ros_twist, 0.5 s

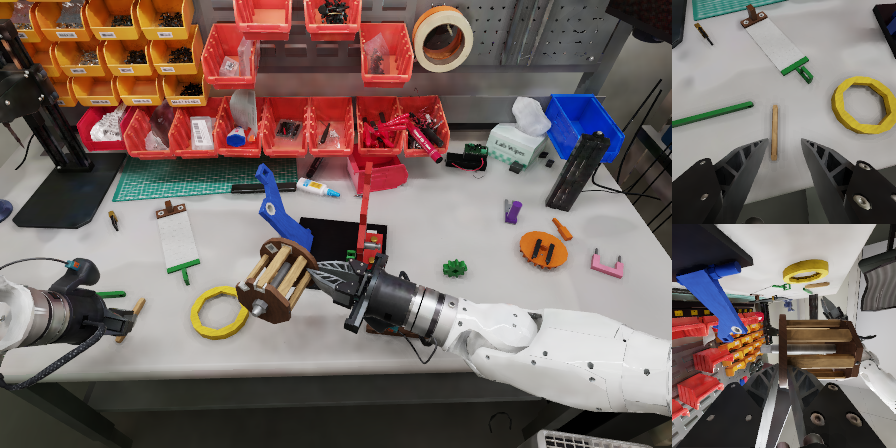R 452 107 158, 29 95 5, -95 29 9, 9. L 380 437 61, 49 -6 -87, -11 -99 0, 38. Camera 85 38 672, 67 7 -74, 10 -99 0

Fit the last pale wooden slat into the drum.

right_twist: {linear: {x: 0.000, y: 0.000, z: 0.000}, angular: {x: 0.00, y: 0.00, z: 0.00}}
right_gripper: {position: 0.000}
left_twist: {linear: {x: -0.005, y: 0.010, z: -0.006}, angular: {x: 0.01, y: -0.01, z: 0.04}}
left_gripper: {position: 0.038}
